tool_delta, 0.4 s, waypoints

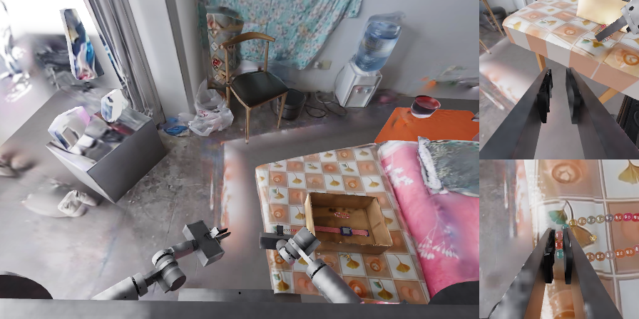R 170 1008 400, 5 82 57, 100 0 -9, 8. L -56 945 381, 67 54 51, 60 0 -80, 14. Base. Camera 1046, 0 77 64, 100 0 0

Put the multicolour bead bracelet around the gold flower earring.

R491500516499500500492 L500500500499501501501
